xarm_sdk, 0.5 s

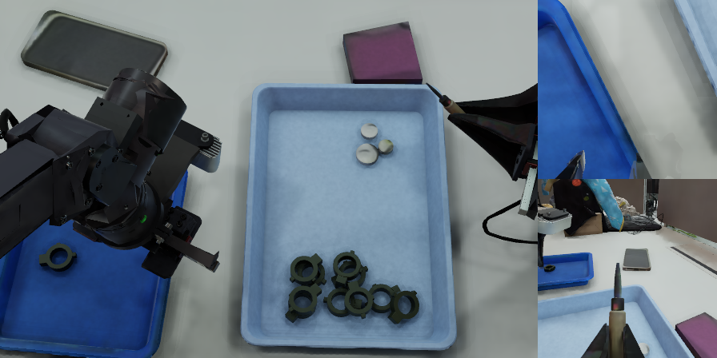R 458 -176 123, 33 94 0, 94 -33 -3, 10. L 357 113 66, 15 -9 -98, -50 -86 0, 36. Camera 12 -18 860, 46 3 -89, 0 -100 -3
right.set_servo_cartesian([457.8, -176.0, 122.7, -97.1, -88.2, -12.2])
right.set_gripper_position(91)
left.set_servo_cartesian([357.2, 113.0, 65.6, 179.9, -10.2, -30.2])
left.set_gripper_position(333)

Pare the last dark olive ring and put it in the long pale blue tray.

right.set_servo_cartesian([457.8, -176.1, 122.5, -97.1, -88.2, -12.2])
right.set_gripper_position(0)
left.set_servo_cartesian([366.2, 176.7, 62.9, 179.9, -3.8, -38.8])
left.set_gripper_position(332)
